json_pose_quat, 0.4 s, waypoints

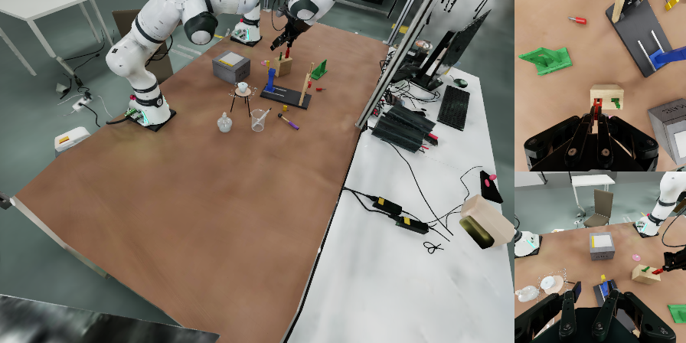R 436 -46 313, -61 13 -79, 20 98 1, 58. L 403 268 185, -3 1 -100, -47 -88 0, 10. Camera 860 -1147 876, -22 54 -81, 89 46 7
{"right": {"position": [0.436, -0.046, 0.313], "rotation": [0.325, -0.093, -0.940, -0.035], "gripper": 0.058}, "left": {"position": [0.403, 0.268, 0.185], "rotation": [0.004, -0.970, 0.242, 0.014], "gripper": 0.010}}

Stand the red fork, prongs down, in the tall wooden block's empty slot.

{"right": {"position": [0.437, -0.047, 0.313], "rotation": [0.325, -0.091, -0.941, -0.034]}, "left": {"position": [0.403, 0.270, 0.139], "rotation": [0.002, -0.970, 0.243, 0.007], "gripper": 0.000}}
